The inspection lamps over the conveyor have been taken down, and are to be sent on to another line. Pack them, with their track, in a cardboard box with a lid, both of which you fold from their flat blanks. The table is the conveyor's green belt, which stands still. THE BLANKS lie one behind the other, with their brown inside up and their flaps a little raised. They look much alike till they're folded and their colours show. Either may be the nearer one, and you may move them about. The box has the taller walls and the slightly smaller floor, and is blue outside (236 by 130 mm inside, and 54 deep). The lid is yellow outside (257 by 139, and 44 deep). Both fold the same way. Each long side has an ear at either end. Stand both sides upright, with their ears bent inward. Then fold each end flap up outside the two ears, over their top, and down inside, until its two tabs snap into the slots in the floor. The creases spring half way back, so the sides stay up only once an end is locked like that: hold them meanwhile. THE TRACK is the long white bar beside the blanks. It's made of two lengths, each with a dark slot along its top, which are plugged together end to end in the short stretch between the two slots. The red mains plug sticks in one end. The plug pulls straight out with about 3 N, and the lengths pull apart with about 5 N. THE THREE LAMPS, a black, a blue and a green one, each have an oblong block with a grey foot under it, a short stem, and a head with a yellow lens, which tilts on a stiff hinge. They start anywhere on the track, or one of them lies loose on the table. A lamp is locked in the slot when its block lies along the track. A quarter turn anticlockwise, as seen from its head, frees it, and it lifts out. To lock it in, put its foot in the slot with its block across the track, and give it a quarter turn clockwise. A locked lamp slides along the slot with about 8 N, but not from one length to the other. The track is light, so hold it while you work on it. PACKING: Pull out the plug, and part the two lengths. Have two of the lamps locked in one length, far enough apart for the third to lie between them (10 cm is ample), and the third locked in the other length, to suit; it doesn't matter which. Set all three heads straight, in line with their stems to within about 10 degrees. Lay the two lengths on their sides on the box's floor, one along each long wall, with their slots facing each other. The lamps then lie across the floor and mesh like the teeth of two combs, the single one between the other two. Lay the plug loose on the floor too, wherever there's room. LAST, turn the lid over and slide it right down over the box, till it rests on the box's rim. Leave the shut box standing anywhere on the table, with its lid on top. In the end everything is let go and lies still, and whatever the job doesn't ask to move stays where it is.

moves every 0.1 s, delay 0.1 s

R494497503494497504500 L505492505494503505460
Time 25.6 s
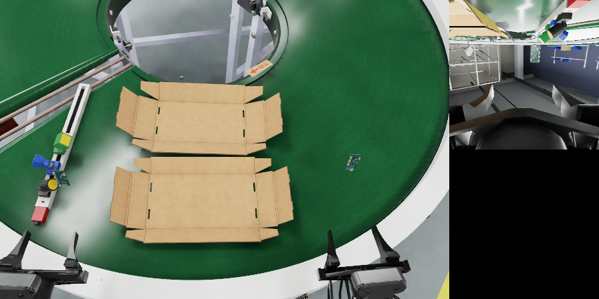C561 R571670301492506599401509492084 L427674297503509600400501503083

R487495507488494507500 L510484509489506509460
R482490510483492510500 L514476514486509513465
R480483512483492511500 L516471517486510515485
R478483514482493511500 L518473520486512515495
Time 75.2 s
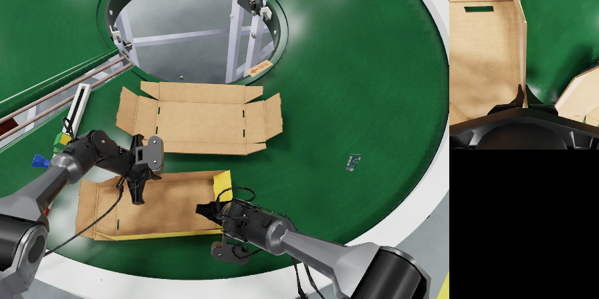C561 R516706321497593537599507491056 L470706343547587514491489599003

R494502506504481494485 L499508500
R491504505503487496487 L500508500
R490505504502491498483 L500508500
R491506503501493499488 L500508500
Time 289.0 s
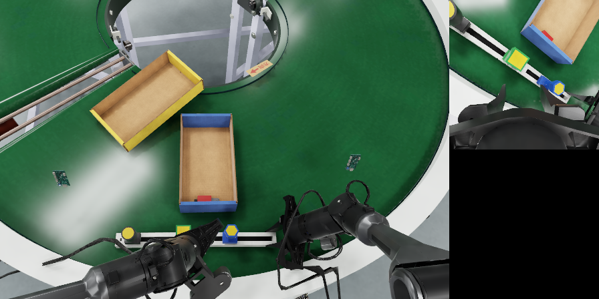C561 R538711306445584499499500600030 L494685296513592537580468551046

L493512495512517515500
L493514496512516516500
L493514498512516517500
L493515500512516517500
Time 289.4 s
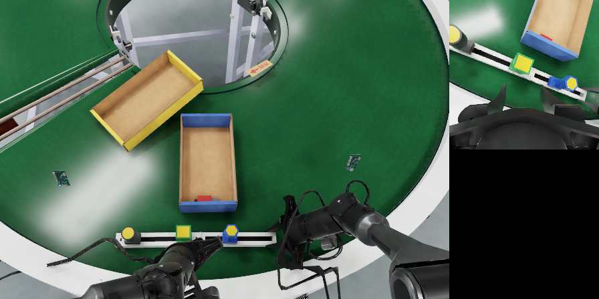C561 R538711306445584499499500600030 L491687294507588548592476531046

L495515502513516518500
L496516503513516518500
L498514502509511514500
L499515502507508512500
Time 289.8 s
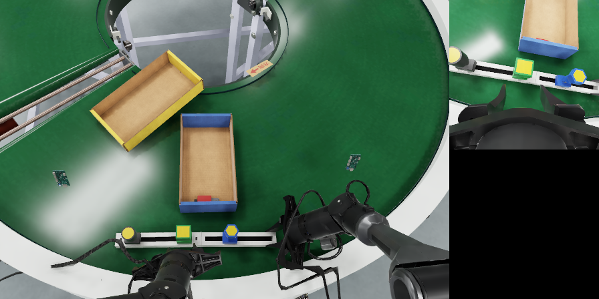C561 R538711306445584499499500600030 L490688295504581558598486512046

L499516502506507512500
L499518503506508513500
L499518503506507512500
L499515502504505509500
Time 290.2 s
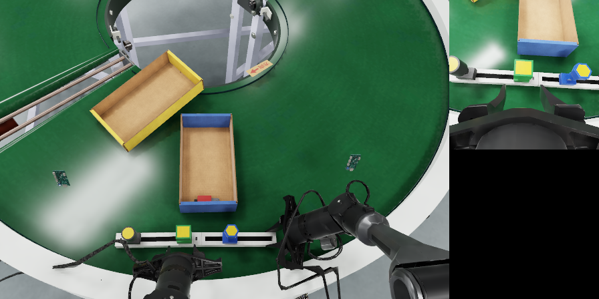C561 R538711306445584499499500600030 L489690295502578562600494504046

L500512501503503507500
L501511500501502505500
L501510500501501505500
L500511500500501505500
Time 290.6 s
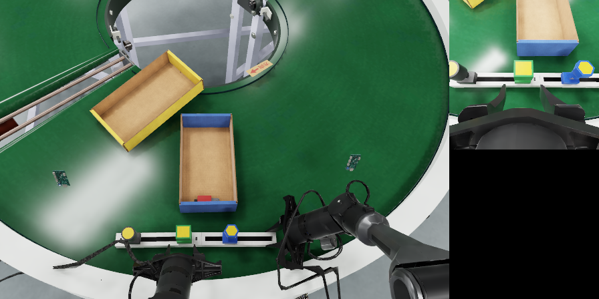C561 R538711306445584499499500600030 L490691295502577564600496502046

L500510500500500505500
L500510500501500505500
L500510500501500505500
L500510500500500504500
L499510501500500504500
L499510501501500505500
L499510501501500505500
L499509501500500504500
L499509501500500504500
L499510501500500505500
L499510501500500505500
L499510501501500505500
L499510501501500504500
L499510501500500504500
L499510501500500504500
L500509501500500504500
L499509501500500505500
L499509501500500505500
L499509501500500505500
L499509501500500504500
R502504498500500498490 L497519507501499507500
R505507497501500496490 L495527513501498509500
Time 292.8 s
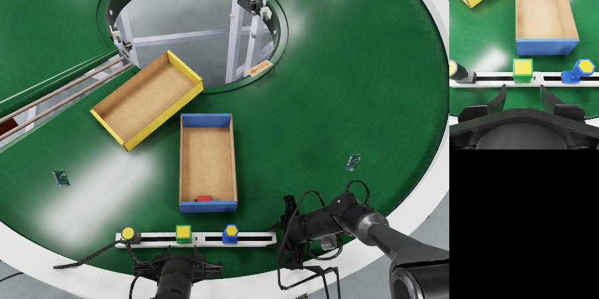C561 R538711306445584499499500600030 L490692295501577563600498501046

R504507497501500496490 L496530517501498507500
R504506498501500497490 L497528519501498505500
R504507499501500497490 L498519513501499503500
R504507499501500497490 L498517512
